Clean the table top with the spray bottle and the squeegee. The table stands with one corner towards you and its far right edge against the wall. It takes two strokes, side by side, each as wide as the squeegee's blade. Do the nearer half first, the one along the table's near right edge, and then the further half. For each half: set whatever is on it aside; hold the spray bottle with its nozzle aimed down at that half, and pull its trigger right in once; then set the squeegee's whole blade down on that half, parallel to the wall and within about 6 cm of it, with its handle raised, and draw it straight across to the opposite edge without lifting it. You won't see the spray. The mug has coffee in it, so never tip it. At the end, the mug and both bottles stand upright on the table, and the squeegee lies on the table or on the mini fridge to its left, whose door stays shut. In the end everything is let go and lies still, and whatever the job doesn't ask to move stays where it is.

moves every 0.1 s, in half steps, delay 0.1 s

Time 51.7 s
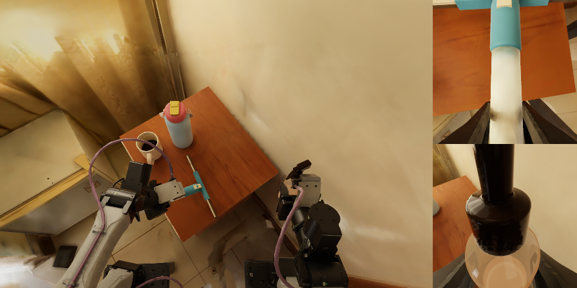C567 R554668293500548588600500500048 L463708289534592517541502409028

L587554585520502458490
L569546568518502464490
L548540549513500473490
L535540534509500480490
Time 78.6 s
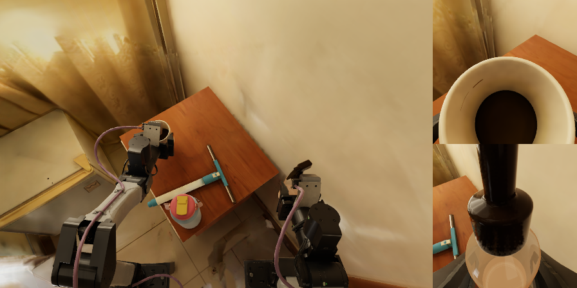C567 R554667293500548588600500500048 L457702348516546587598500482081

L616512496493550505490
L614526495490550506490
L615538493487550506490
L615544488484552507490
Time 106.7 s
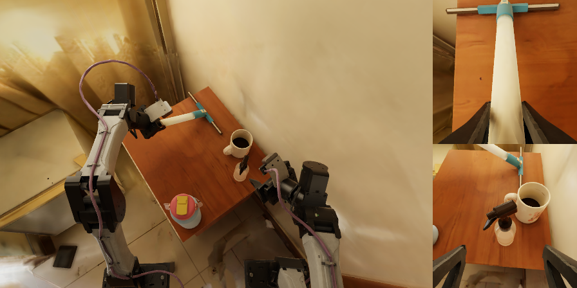C567 R537683306449560561577501564074 L452704356542584533556505417028

L413494410486500508490
L413494410486500508490
L414496409486500508490
L416494410486500508490
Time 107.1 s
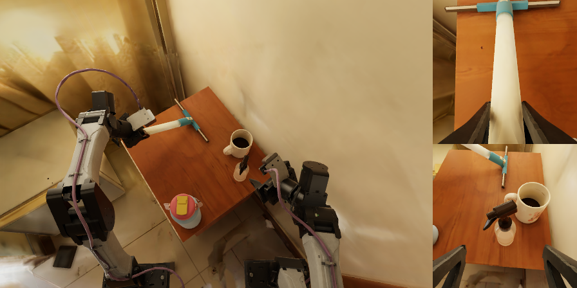C567 R537683306449560561577501564074 L440704348540586532556505417028

L417494408486502508490
L419494409486502508490
L420494407487502506490
L420494407486502508490
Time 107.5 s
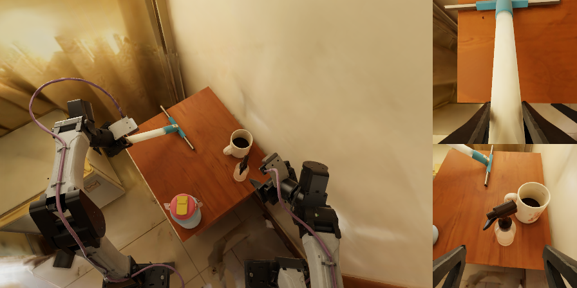C567 R537683306449560561577501564074 L425703338536588530556505417028

L421494405486504508490
L421488410488504509490
L421484413488504509490
L424492412486504508490
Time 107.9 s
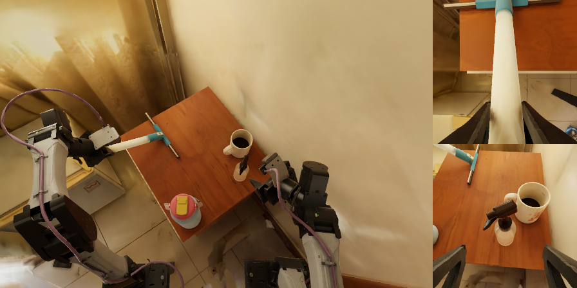C567 R537683306449560561577501564074 L411702329533590529556506418028

L424498412484504507490
L424500412483504506490
L424500412481504505490
L423500414482504503490
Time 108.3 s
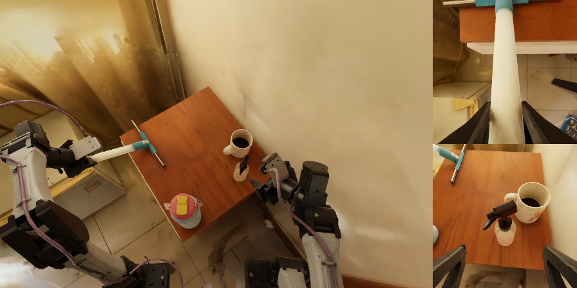C567 R537683306449560561577501564074 L398701320530591527557506418028

L425504417485506503490
L438506427486504501490
L449506436486504501490
L491476460497506494490
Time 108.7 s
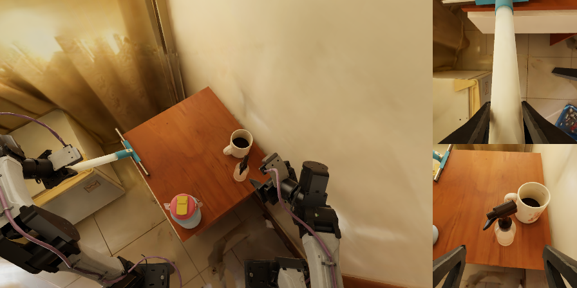C567 R537683306449560561577501564074 L385700311527593526557506418028

L525448480510508487490
L545436489513506482490
L556426495515502479490
L578446509522496471490
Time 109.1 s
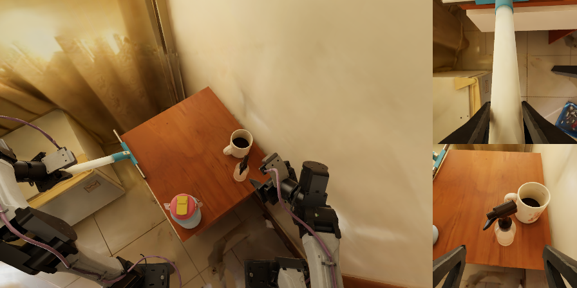C567 R537683306449560561577501564074 L384697310529592526555506417028

L600470519527492465490
L626514529533486455490
L636542544539484449490
L626552557544484449490
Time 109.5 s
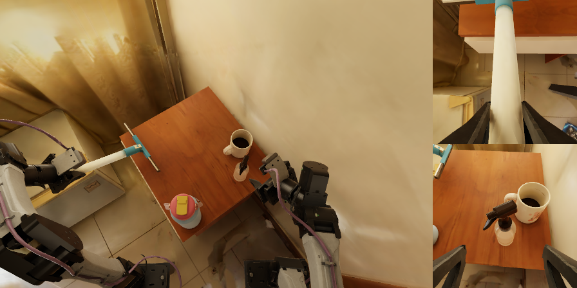C567 R537683306449560561577501564074 L398699310541584535559505419028

L610546566546484453490
L592534569547488458490
L585524565548492461490
L568506558541500466490
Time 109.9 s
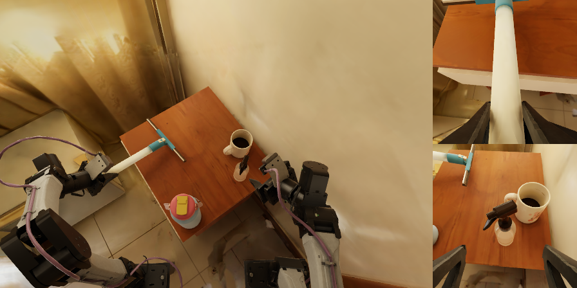C567 R537683306449560561577501564074 L416714316555569547565501424028

L554496550534506469490
L538500538525508473490
L534518522516508472490
L528532507510508476490
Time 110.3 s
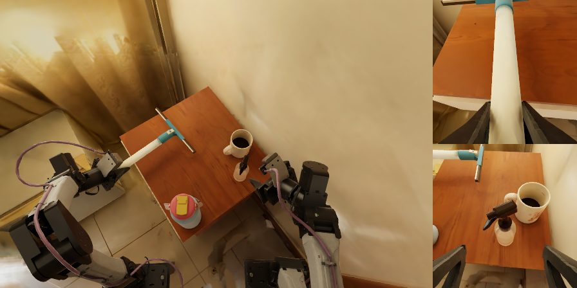C567 R537683306449560561577501564074 L423717322561558554564505423028

L525538501506506478490
L520520498507506483490
L518504497508504486490
L518488497507504488490
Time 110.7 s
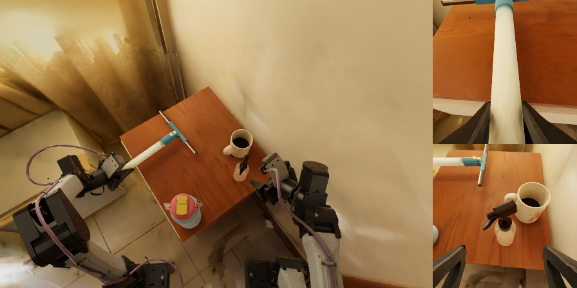C567 R537683306449560561577501564074 L424724323565554553563502422028

L519486495507504488490
L520488493505504487490
L520488493505504487490
L521488491504504486490
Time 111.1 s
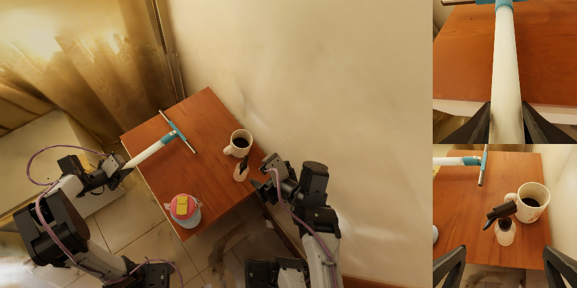C567 R537683306449560561577501564074 L424724324564554554563503422028

L521488491504504486490
L521488491504504486490
L519488490504504486490
L519488490504504486490
L519488490504504486490
L519488490504504486490
L519488490504504486490
L518490492503504488490
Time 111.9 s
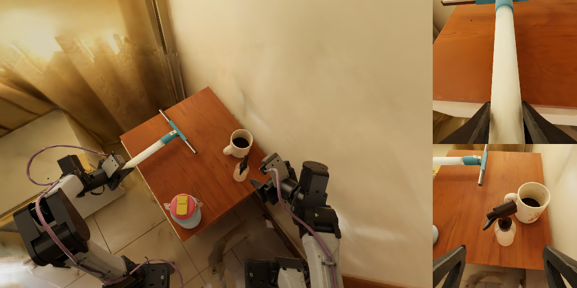C567 R537683306449560561577501564074 L424724324565553554562503422028

L513492494503502490490
L509494496501502494490
L506496497
L503496499
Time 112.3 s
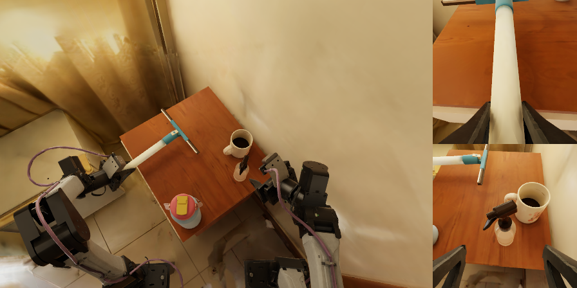C567 R537683306449560561577501564074 L426723323568550554562502421028

L503498499
hold
hold
hold
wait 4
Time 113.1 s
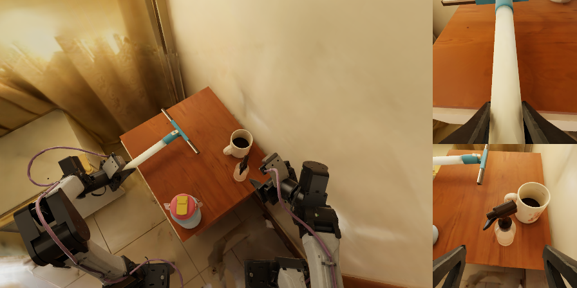C567 R537683306449560561577501564074 L426723323568549554561502421028

hold
hold
L495516501500498504490
L487534502501496510490
L487544499500496512490
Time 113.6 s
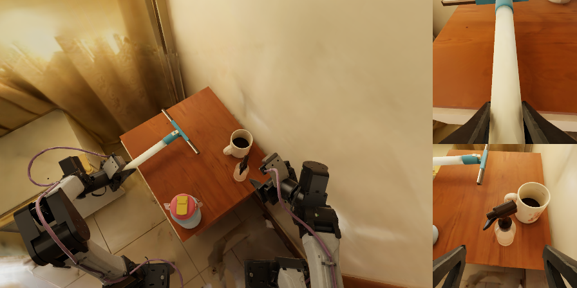C567 R537683306449560561577501564074 L426723323569549554561501421028

L487550495498496511490
L485546494496494511490
L485544494496494511490
L487532495496496511490
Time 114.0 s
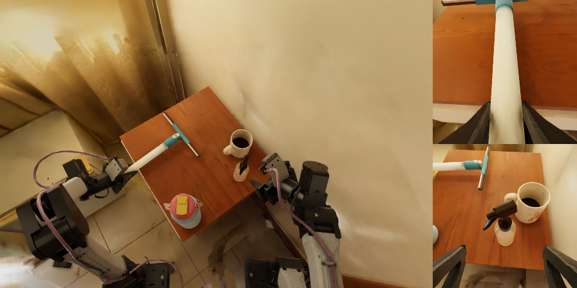C567 R537683306449560561577501564074 L427729322568549554561501421028

L488524497497496510490
L488516497497496510531
L488514497497496510531
L489514496498496508527
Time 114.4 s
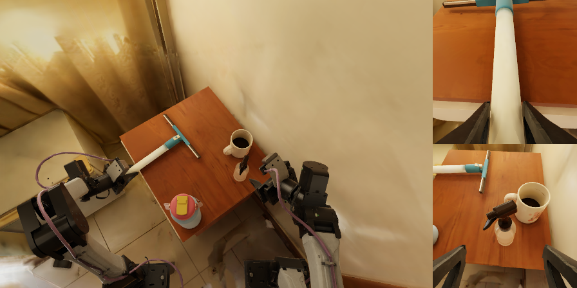C567 R537683306449560561577501564074 L427730322568550554561502421044

L489514496496496507500
L490516494495496509500
L490516494495496509500
L490516494495496509500
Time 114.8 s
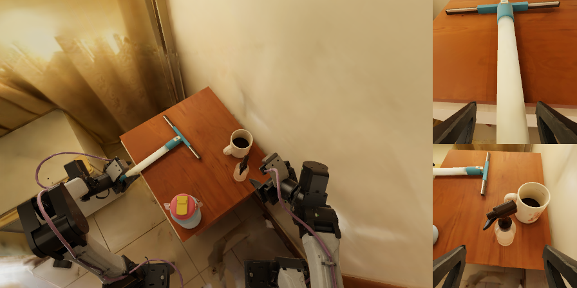C567 R537683306449560561577501564074 L427730323568549555561503421057

L485510486490494510500
L478504478485494514500
L475482476485494514500
L467458476488494516500
L461426480493494517500
L461406480493496517500
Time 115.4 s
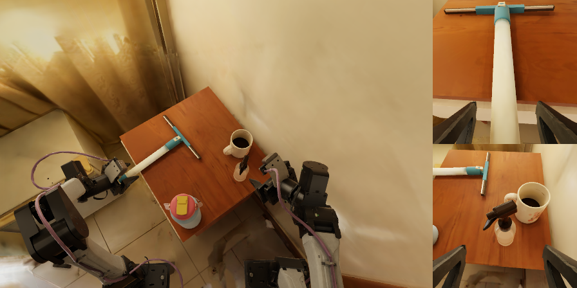C567 R537683306449560561577501564074 L426728320568551553562500421057

L466408475492496514500
L475418472489496512500
L481442468485496510500
L485456470484496507500
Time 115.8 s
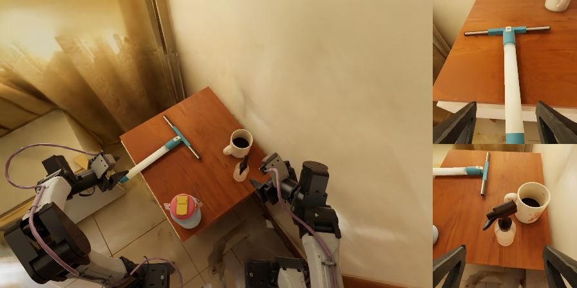C567 R537683306449560561577501564074 L422711321566551556562505422057

L486478476486496508500
L486492480487496511500
L487500483490498513500
L485500486492498514500
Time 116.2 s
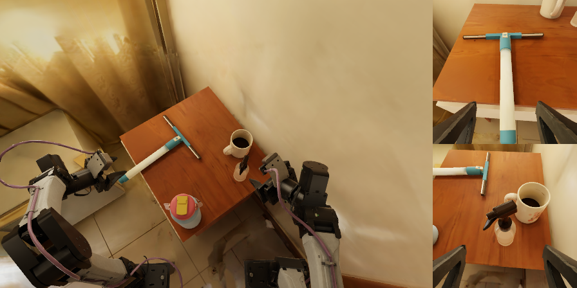C567 R537683306449560561577501564074 L422706318567551554562500422057

L483502490494496515500
L482502492494496515500
L482502492494496515500
L482502492494496515500
L482502492494496515500
L482502492494496515500
L482502492494496515500
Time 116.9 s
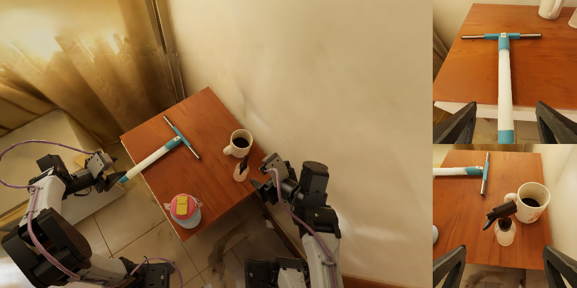C567 R537683306449560561577501564074 L422705318567551553562500422057

L482502492495496513500
L485504494496496511500
L491506495496498507500
L495508497495500504500
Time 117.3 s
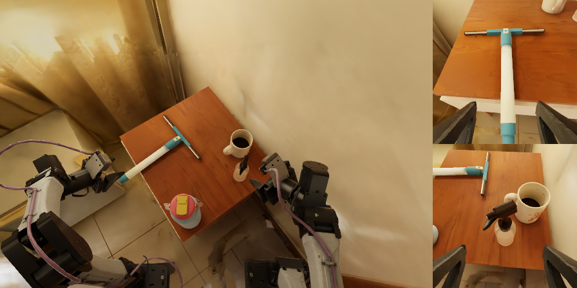C567 R537683306449560561577501564074 L421705317565554554563502422057

L495508497
L497506498
L497508498
L497510498
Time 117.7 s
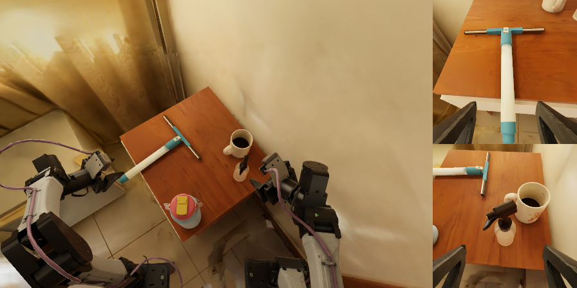C567 R537683306449560561577501564074 L420704317564555553563502422057

L497508498
L497508498
L497508498
L497508498
L497508498
L497508498
L498506499
L498506499
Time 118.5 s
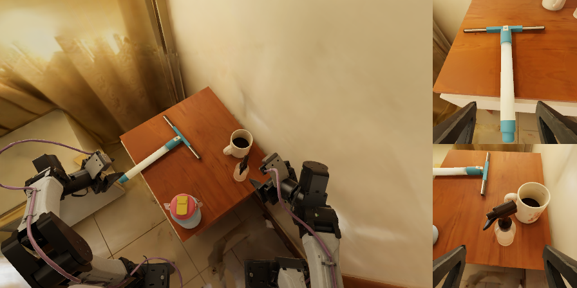C567 R537683306449560561577501564074 L420705317564556553563502422057

L498504499
L498504499
L500504500
L500504500
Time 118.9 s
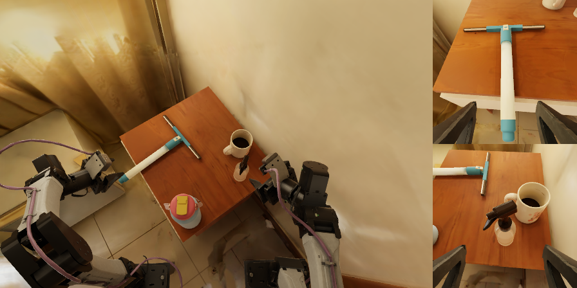C567 R537683306449560561577501564074 L420705317563557553563502422057

L500504500
L500504500
L500504500
hold
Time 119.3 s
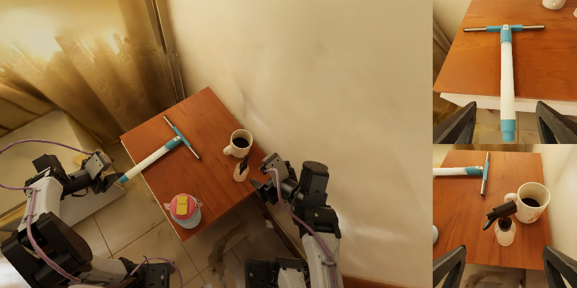C567 R537683306449560561577501564074 L420705317563557553563502422057

hold
hold
hold
hold
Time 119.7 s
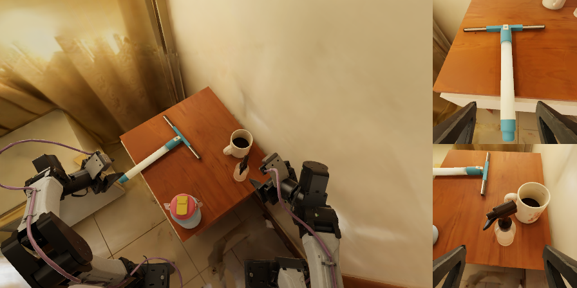C567 R537683306449560561577501564074 L420705317563557553563502422057

done
